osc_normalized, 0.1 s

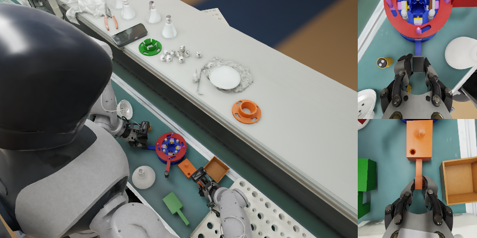R 326 -241 31, 9 63 -77, 99 -15 0, 17. L 278 113 72, 36 -50 -79, -81 -59 0, 26. Camera 64 -334 1065, 38 35 -85, 68 -74 0

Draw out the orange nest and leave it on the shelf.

[0.000, 0.000, 0.000, 0.000, 0.000, 0.000, 1.00, 0.000, 0.000, 0.000, 0.000, 0.000, 0.000, 1.00]
